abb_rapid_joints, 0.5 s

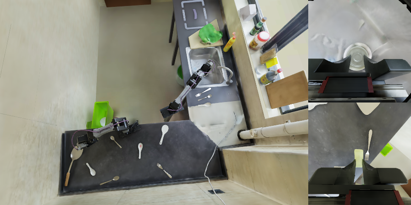R joints -96 83 64 -47 -6 -16, -25 -537 130, 7 -41 -91, -98 -20 2, 20. L joints 116 166 120 1 -1 -1, -284 803 -138, -33 63 -70, 89 46 -1, 44. Camera 242 -78 1632, -23 11 -97, 42 91 0
T_ROB_R: MoveAbsJ [-96.2,83.3,64.3,-47.0,-6.2,-16.5], vmax, fine, tool0;
T_ROB_R: g_MoveTo 20.2;
T_ROB_L: MoveAbsJ [116.4,166.1,120.3,1.3,-0.9,-0.6], vmax, fine, tool0;
T_ROB_L: g_MoveTo 43.7;

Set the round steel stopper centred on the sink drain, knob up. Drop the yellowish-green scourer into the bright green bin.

T_ROB_R: MoveAbsJ [-108.5,90.0,63.0,-42.1,-8.3,-21.3], vmax, fine, tool0;
T_ROB_R: g_MoveTo 17.9;
T_ROB_L: MoveAbsJ [116.5,158.0,115.0,-2.7,-0.5,-0.9], vmax, fine, tool0;
T_ROB_L: g_MoveTo 44.3;
